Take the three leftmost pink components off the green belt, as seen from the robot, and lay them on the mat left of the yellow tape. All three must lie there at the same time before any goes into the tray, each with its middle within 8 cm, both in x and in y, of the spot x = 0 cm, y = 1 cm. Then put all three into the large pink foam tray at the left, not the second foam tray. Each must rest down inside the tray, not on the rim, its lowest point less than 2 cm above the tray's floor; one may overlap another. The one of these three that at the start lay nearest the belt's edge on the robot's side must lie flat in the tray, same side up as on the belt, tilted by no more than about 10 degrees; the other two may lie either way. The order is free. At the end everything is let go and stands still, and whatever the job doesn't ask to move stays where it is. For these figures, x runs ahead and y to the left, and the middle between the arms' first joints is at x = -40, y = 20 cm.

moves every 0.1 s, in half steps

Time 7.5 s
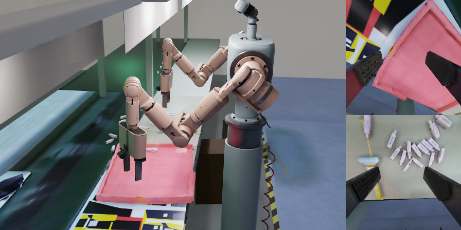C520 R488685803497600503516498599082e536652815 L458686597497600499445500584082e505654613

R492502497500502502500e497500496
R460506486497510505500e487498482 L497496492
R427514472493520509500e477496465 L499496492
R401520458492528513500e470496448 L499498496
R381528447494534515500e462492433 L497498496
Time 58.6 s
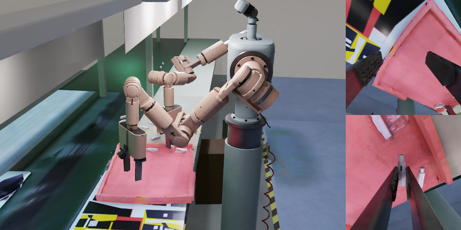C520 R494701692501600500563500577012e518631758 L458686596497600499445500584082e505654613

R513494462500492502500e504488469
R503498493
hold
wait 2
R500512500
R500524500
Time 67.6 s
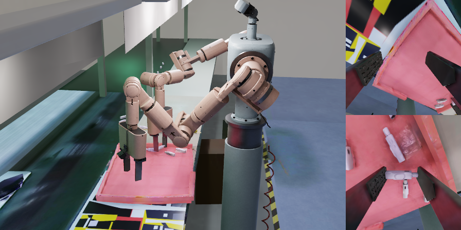C520 R482705696500600500562500579055e516625757 L458686596497600499445500584082e505654613

R502520500
R500516500
R500512500
R500508500
R500504500500500500516
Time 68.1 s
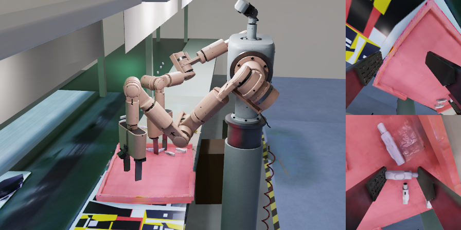C520 R482708697500600500562500578060e516627757 L458686596497600499445500584082e505654613

R500500500500500500516
R500500500500500500506
hold
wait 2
R500488500
R500476500
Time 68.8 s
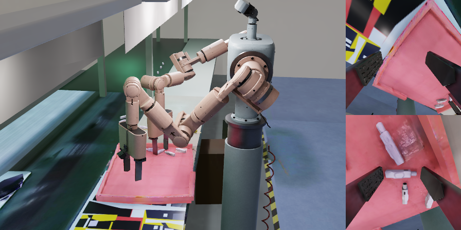C520 R483707697501600500562499579070e516626757 L458686596497600499445500584082e505654613

R500476500
R500474500500500500512
R500472500500500500512
R498472500
R498472500
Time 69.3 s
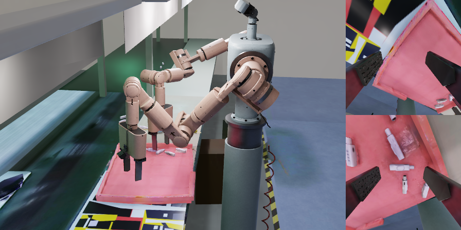C520 R483700696501600500561500579082e515623757 L458686596497600499445500584082e505654613

R500472500
R500470500
R500476498
R498490500
hold
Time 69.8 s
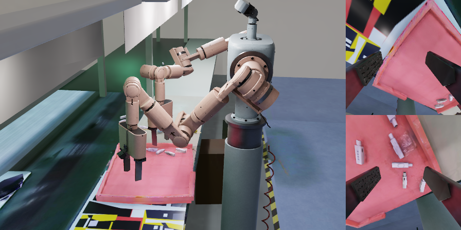C520 R483695696501600500561500579082e514621757 L458686596497600499445500584082e505654613

hold
hold
hold
hold
hold
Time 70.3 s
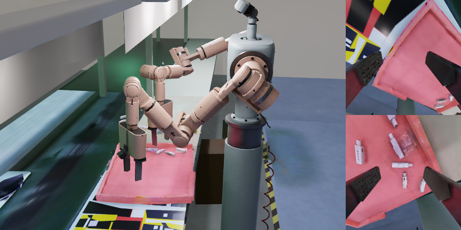C520 R483695696501600500561500579082e514621757 L458686596497600499445500584082e505654613

hold
hold
hold
hold
hold
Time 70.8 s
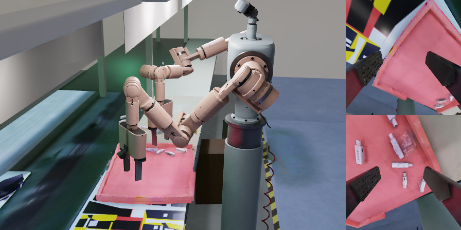C520 R483695696501600500561500579082e514621757 L458686596497600499445500584082e505654613

done
